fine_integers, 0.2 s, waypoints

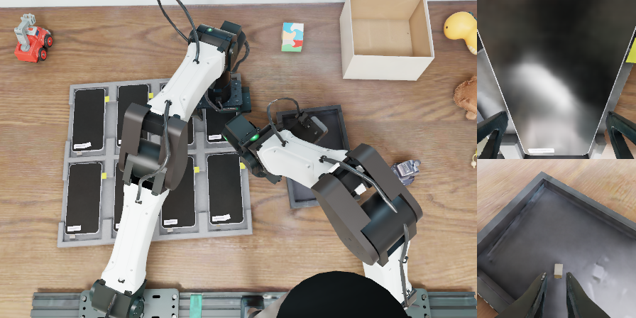R 342 -120 36, 44 -55 -71, -77 -64 2, 19. L 430 69 20, -12 -1 -99, 6 -100 0, 92. Camera 18 15 885, 33 1 -94, 0 -100 -2
34164,-11950,3551,23822,-11031,9712,1938,43043,6930,2012,31318,964,-1842,9160

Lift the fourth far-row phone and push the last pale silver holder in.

34296,-12163,2748,23817,-11169,9621,1966,43041,6937,2037,31328,949,-1816,9196
